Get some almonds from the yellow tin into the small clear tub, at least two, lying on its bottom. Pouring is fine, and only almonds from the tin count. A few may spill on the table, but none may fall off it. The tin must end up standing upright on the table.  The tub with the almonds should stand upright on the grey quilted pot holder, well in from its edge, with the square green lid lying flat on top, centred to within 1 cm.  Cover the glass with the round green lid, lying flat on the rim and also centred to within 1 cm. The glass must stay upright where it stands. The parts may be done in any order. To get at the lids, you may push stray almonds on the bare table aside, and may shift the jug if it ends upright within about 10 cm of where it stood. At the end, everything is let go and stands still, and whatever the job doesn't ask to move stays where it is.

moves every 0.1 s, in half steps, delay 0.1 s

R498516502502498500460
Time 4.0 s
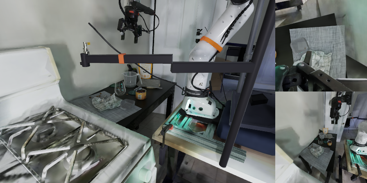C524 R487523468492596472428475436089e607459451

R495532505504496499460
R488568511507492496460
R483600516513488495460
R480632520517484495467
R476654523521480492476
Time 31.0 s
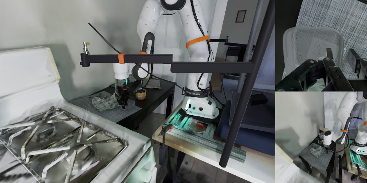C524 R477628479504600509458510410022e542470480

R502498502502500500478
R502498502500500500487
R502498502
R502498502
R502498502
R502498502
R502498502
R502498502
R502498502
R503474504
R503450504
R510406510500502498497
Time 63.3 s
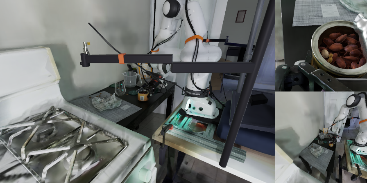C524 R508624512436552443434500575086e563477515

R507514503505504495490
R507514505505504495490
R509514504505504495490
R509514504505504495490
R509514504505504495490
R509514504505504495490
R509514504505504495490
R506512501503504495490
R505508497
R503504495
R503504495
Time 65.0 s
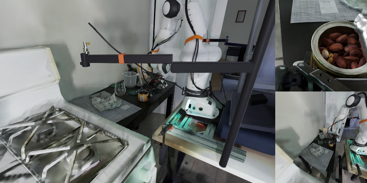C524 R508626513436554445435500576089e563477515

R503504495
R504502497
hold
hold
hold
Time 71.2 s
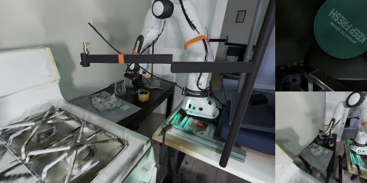C524 R500635549502600500444501583089e542477497

R489520498
R489520496
R484518491
R479516486
R474516483
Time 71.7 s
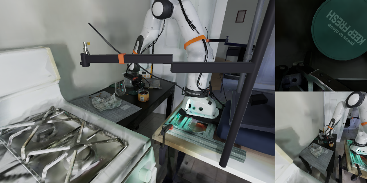C524 R499635549501600500445501583089e541477498

R469520480
R469524476
R466526474
R475522474
R477526474
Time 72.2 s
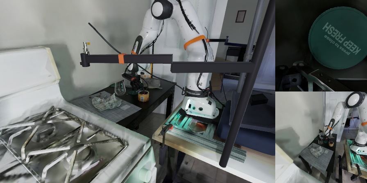C524 R494635548500600501445500583089e540478497

R478522474
R478526474
R476530472
R474532471
R476536470
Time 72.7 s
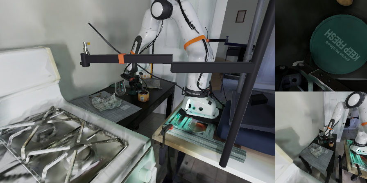C524 R492635547500600501444499583089e539478497

R478536472e471524498
R480532471
R480530471e471524498
R480532471
R500500500500500500500
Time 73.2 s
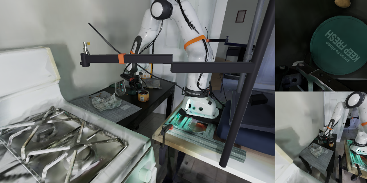C524 R492635547500600501444499583089e539478497

hold
hold
hold
hold
hold
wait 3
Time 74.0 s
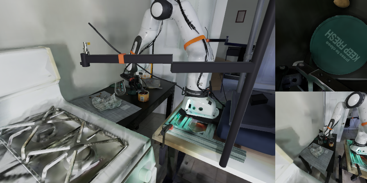C524 R492635547500600501444499583089e539478497

hold
R495500495
R490500490
R487500488
R483500485498500500500
R478498482
R476498480
R480498483
R485500487
R487500488
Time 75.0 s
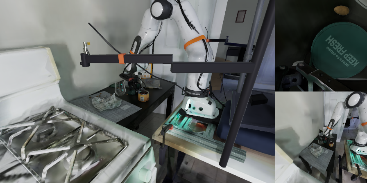C524 R490635546499600501444499583089e539478496

R490500490
R490500490
R490500490
R490500490
R492500491
R495500495
hold
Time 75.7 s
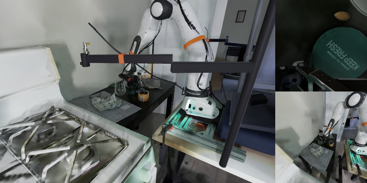C524 R489635544499600500444499583089e539478496

hold
hold
hold
R500500502498502498489
R500500502498502498489
R500500502500502500491
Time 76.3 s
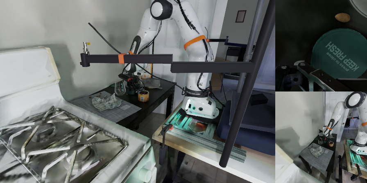C524 R488634544500600500444500583086e538478495

R500502502500500500492
R502502502500500500492
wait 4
R502486500
R502470498
R502434498
R501398496
R498354492
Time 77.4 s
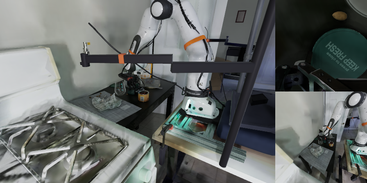C524 R488631545501600500445501583086e541476493

R500324490500496502490
R504308487
R511304484500494502490
R507308482500494502490
R501316484502494502490
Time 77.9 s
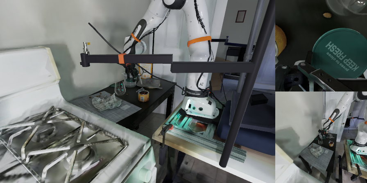C524 R485600546500600499443501582086e555465486

R484364489502472500490
R472410493502450500490
R457458498502432500490
R445486503504422497490
R436506505504418497490
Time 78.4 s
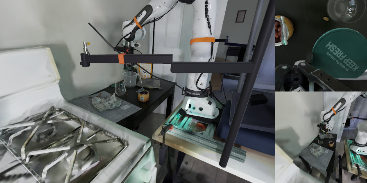C524 R480581544499600499423500563086e564460481

R428516508504416497490
R427536510502420498490
R429548512502424498490
R439548512500440498490
R449542512500452500490
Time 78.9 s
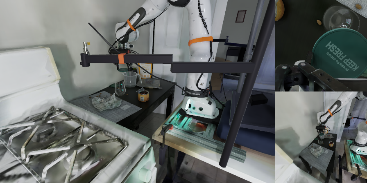C524 R468586544501600499402501521086e555464484

R464526513500470502490
R476512513501482504490
R484502511501490506490
R490496510501492506490
R491496508501494506490
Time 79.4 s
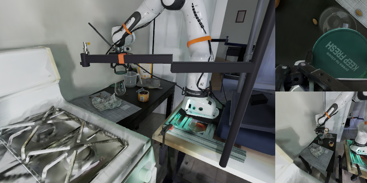C524 R465590544502600499401503510086e550467485

R491498508501494506490
R493498507501496506490
R493498507501496506490
R493498507501496506490
R493498507501496506490
R493498507501496506490
R495498505
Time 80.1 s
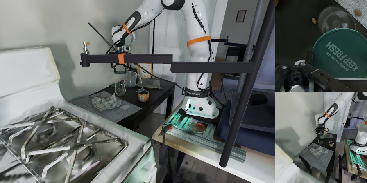C524 R464590545501600499400501509086e550467486

R496500503
hold
hold
hold
hold
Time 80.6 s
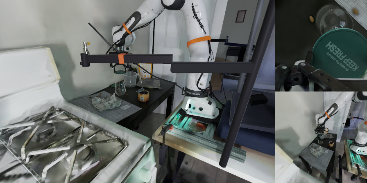C524 R464590545500600500400500508086e550467486

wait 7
R499512486
R496526470
R496544458
R493552454
R492548461
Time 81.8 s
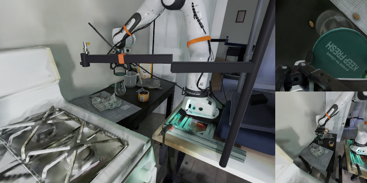C524 R464594541499600499400499506086e549467486

R493546475
R493540487
R495536493
R495528497
R493524497
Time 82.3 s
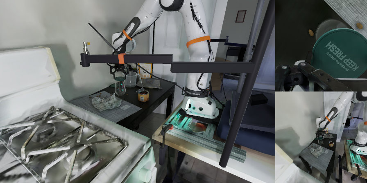C524 R464601538499600499400499506086e547469486

R493522497
R493522497
R493522497
R493524497
R493522497
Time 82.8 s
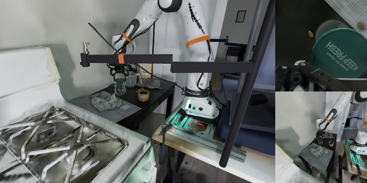C524 R464605538499600499400499506086e545470487

R493516497
R493510497
R493506497
R493504497
R493504497
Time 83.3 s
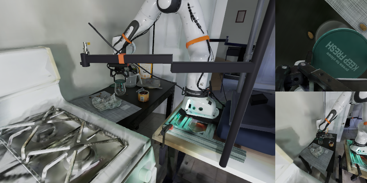C524 R463606537499600499400500507086e544471487

R494504499
R496502501
R497500505
R499500506
R500498508
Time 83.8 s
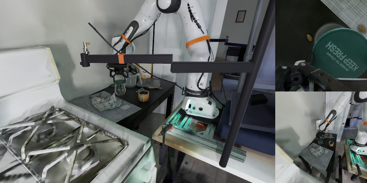C524 R463607536500600499400500508086e544471487

R500498508
R500498508
R500498508
R500498508
R499498506
R499500504
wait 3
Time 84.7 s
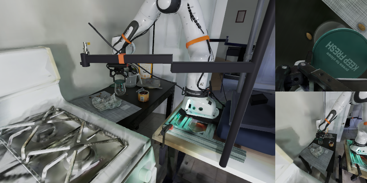C524 R463607537499600500400500508086e544471487

hold
hold
R500500500500498498514
hold
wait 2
R504498499
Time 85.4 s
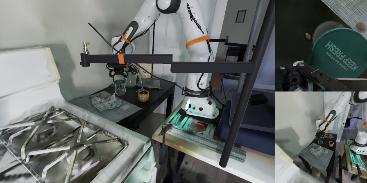C524 R462607537500600500400500508089e543471487

R504498499
R504498499
R506498499
R506498499
R504498499
R504486501
R504476501
R505452507
R506432511
R500434531502480500500
R495444546502460500500
R488470564504438499500
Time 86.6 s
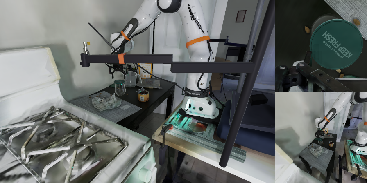C524 R460599541500600501400500501089e544471487

R483494577504426499500
R476512586504420499500
R468526588502416500500
R463530589502414502500
R459530590502414502500
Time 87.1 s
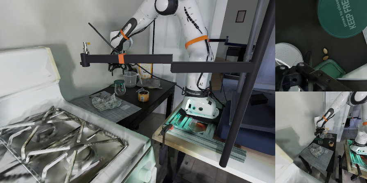C524 R457599556499600504411501454089e542475493

R455526591503414504500
R453524593503412505500
R457526582501418506500
R462528575501424506500
R469540559501448504500
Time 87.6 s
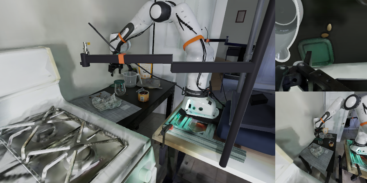C524 R450603571495600504446501416089e538484503

R472550546501468504500
R476558533498482502500
R478560525499490504500
R482540520499494504500
R485522517501494506500
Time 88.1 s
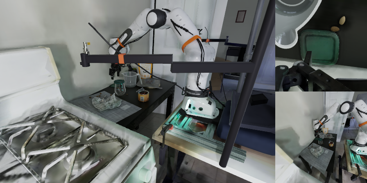C524 R448614576495600503457501410089e534491509

R487504515501496506500
R490496512501496506500
R492494512501496506500
R494496509501496506500
R496496509501496506500
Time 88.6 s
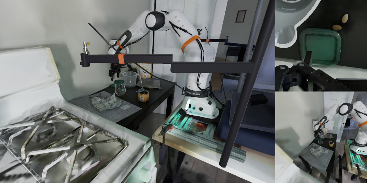C524 R447614577495600503457501410089e533494510

R495498507501496506500
R495498507501496506500
R495498507501496506500
R495498507501496506500
R496498509501496506500
R499498506
R501500504
hold
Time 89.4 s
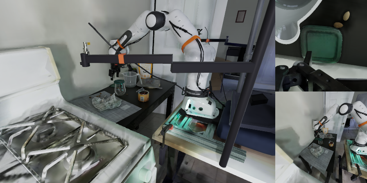C524 R446614578493600504458501409089e534494510

hold
hold
hold
hold
hold
hold
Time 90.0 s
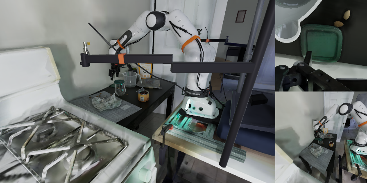C524 R446614578492600504459500409089e534494511

hold
hold
hold
hold
R502516508500500500460
R503534518500500500460
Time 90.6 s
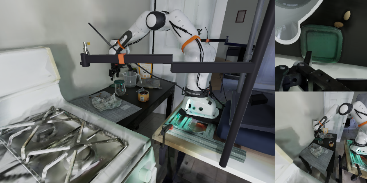C524 R446615578492600504459500409087e534494511

R503550524500500500460
R499558527500500500460
R494552524500500500460
R487544519500500500460
R485536515500500500467
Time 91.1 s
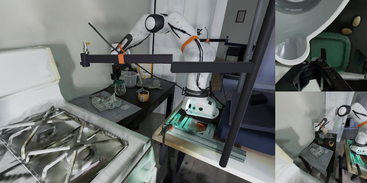C524 R448623581493600503459500409040e533498513

R484530513500500500476
R486522513500500500485
R486520513500500500494
R488520513
R488522511
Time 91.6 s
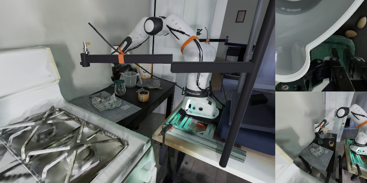C524 R448627581493600503459500409016e532501515

R490524510
R490520510
R490514510
R488508511
R488504511
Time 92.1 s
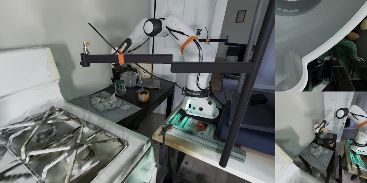C524 R448630581493600503459500409016e531503515

R490502510
R490504510
R491504508
R491504508
R491504508
R491504508
R491504508
R493506507
R493504507
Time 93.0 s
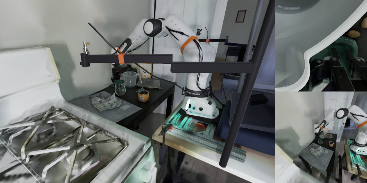C524 R447630582493600503459500409016e531503515

R493504507
R493504505
R493504505
R493506505
R493506505
R495508505500500502500
R495512503
R496516501
R496518499503500504500
R492516489
R488516480
R486516468
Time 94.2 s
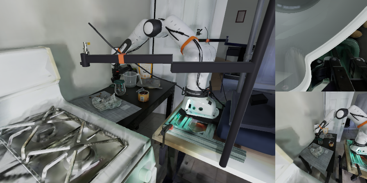C524 R447630582492600504459500409016e531504515

R482516459
R480516451
R477514443
R475514436
R474514430e480494473
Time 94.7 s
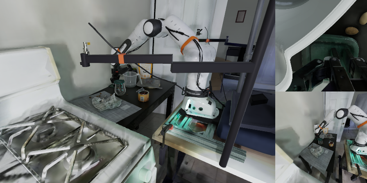C524 R445630581490599504459500409016e531504515

R471514424
R472512422497500496500e477492468
R469512416
R472512420
R477514427e480496469
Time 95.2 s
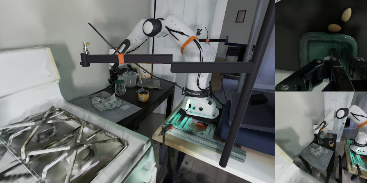C524 R442630575490599504459499409016e529503513

R475514423
R479514423e477494466
R477516417e476492462
R480516408498502492500
R490514416498506492500
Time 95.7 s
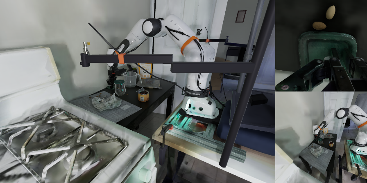C524 R437630568490599503460499408016e528503511

R509510431496510489500e485484466
R517514429495516485500
R532512435495518483500
R544510442493518483500
R551510449493518483500
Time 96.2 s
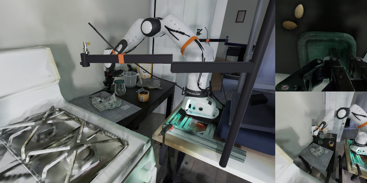C524 R435631560493600503456499410016e526502507

R557510450490520482500
R555510457493516483500
R552510455493516483500
R553508457493516485500
R552508455491516485500
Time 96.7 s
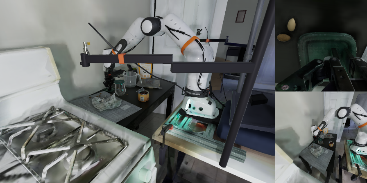C524 R437631557497600501451500413016e525501505

R552508455491516485500
R552508455491514485500
R552510455491514485500
R549508458493514487500
R546508462493512487500
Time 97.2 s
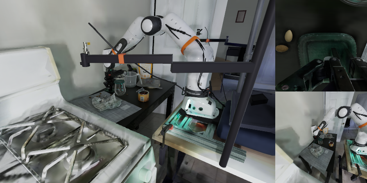C524 R440631555500600499447499415016e525500505

R542508465494510489500
R540508468494510489500
R539506470496508491500
R500500500500500500500
hold
hold
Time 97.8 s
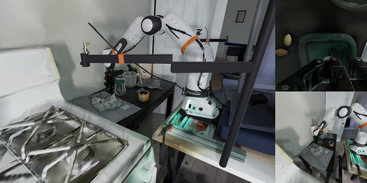C524 R440631554501600499447499415016e525500504

hold
hold
hold
hold
hold
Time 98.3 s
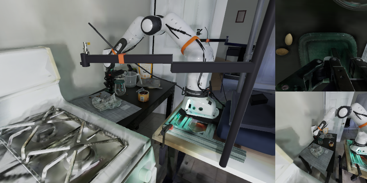C524 R440631555501600499447499415016e525500504

hold
hold
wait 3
R506502501500506500500
R513504502500512500500
R513504502500512500500
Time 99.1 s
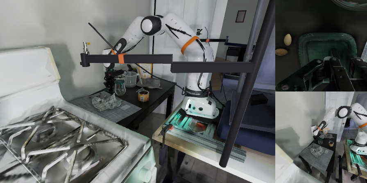C524 R440631554500600498446499416016e525500504

R518504500502516500500
R522506498502520500500
R524506495502518500500
R523506493502514498500
R523506493502510498500
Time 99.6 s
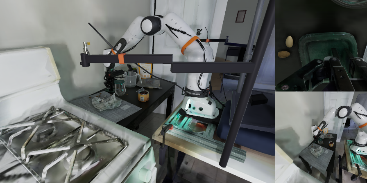C524 R440631555499600499440499420016e525500503

R525504493502508498500
R525504493502506498500
R525504493499506496500
R525504493499506496500
R525504493499506496500
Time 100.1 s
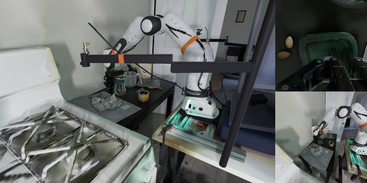C524 R440631556499600499440499420016e525499503

R525504493499506496500
R519486494499506496500
R515466495499506496500
R515452501499512496500
R513440504499520496500
R516438507499540496500
R518442511499558496500
R523450514497572495500
R526454517497580495500
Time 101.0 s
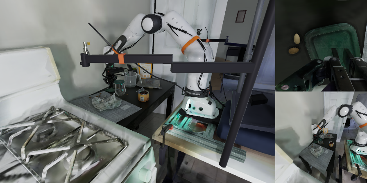C524 R440623559498600501423499437016e526497502

R527460521497584495500
R527464523497586495500
R527472521497586495500
R526478519495586497500
R524486520495586497500
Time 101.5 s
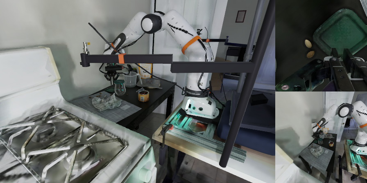C524 R443619566498600501401498484016e526496500

R526492519495586497500
R524498520495586495500
R522504520497584495500
R517508515497572495500
R514512509497560495500
